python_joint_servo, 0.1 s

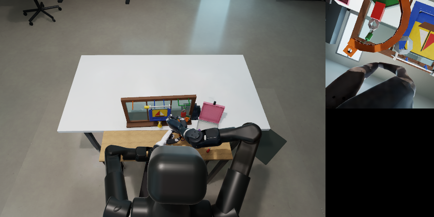R joints -105 -42 97 -29 -69 3 39, 480 -31 293, 96 -11 -27, 0 93 -37, 0, tips 0 97 165, 2 122 176, -12 97 120, -32 101 120, -51 103 118. L joints -59 27 -85 -9 -68 7 57, 451 -70 107, 5 -98 -18, 98 8 -17, 12, tips -13 114 154, -13 154 160, 5 116 106, 20 117 104, 41 119 104. Camera -81 41 1200, 56 1 -83, 3 -100 1
right.servo_j([-1.838, -0.727, 1.696, -0.506, -1.202, 0.053, 0.688])
right.gripper.move(0.000)
right.move_thumb(0.000, 0.097, 0.165)
right.move_index(0.002, 0.122, 0.176)
right.move_middle(-0.012, 0.097, 0.120)
right.move_ring(-0.032, 0.101, 0.120)
right.move_little(-0.051, 0.103, 0.118)
left.servo_j([-1.028, 0.468, -1.476, -0.157, -1.190, 0.128, 0.996])
left.gripper.move(0.012)
left.move_thumb(-0.013, 0.114, 0.154)
left.move_index(-0.013, 0.154, 0.160)
left.move_middle(0.005, 0.116, 0.106)
left.move_ring(0.020, 0.117, 0.104)
left.move_little(0.041, 0.119, 0.104)

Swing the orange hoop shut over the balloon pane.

right.servo_j([-1.737, -0.814, 1.693, -0.544, -1.287, 0.155, 0.656])
left.gripper.move(0.000)
left.move_thumb(-0.013, 0.113, 0.154)
left.move_index(-0.013, 0.153, 0.160)
